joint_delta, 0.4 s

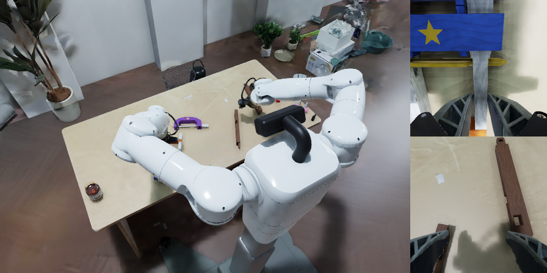R joints -8 -38 -19 -90 130 10 -48, 539 -273 70, 53 -12 -84, -27 -96 -3, 67. L joints -6 -60 47 -71 60 -41 -5, 511 199 20, 14 -6 -99, 43 90 0, 14. Camera -277 364 1099, 56 -27 -78, -43 -90 0

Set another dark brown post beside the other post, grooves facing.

R473510473624358476674501 L500500500500500500500486
